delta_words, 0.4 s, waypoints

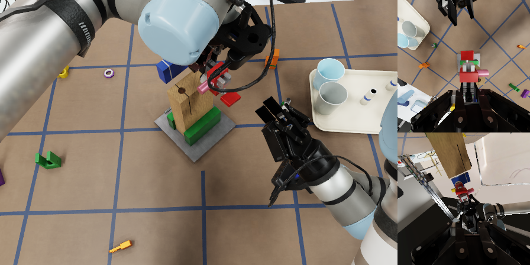R 109 506 281, -65 -41 64, -54 -35 -77, 30. L -6 501 385, -11 99 11, -73 0 -68, 27. Camera 809, -4 91 41, 100 4 0

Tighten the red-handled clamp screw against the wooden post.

R left 20 down 60 away 15 tipaway 21 cw 15 tipright 35 open 1 L tipaway 0 close 27
